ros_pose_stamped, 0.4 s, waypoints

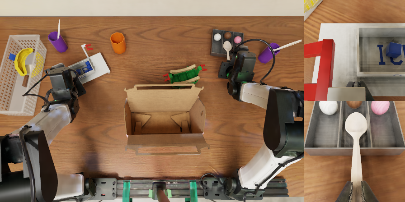R 485 -298 43, 76 -13 -64, -16 -99 1, 10. L 379 350 67, 62 35 -70, 48 -88 -1, 6. Camera 61 33 788, 33 -1 -94, 0 -100 1
right_pose: {position: {x: 0.4847, y: -0.2976, z: 0.0432}, orientation: {x: 0.903, y: -0.068, z: 0.423, w: 0.039}}
right_gripper: {position: 0.0102}
left_pose: {position: {x: 0.3786, y: 0.3495, z: 0.0673}, orientation: {x: -0.894, y: -0.226, z: -0.374, w: 0.098}}
left_gripper: {position: 0.0060}

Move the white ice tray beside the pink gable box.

right_pose: {position: {x: 0.4847, y: -0.2976, z: 0.0435}, orientation: {x: 0.903, y: -0.068, z: 0.423, w: 0.040}}
right_gripper: {position: 0.0000}
left_pose: {position: {x: 0.3818, y: 0.2517, z: 0.0737}, orientation: {x: -0.916, y: -0.063, z: -0.394, w: 0.030}}
left_gripper: {position: 0.0000}
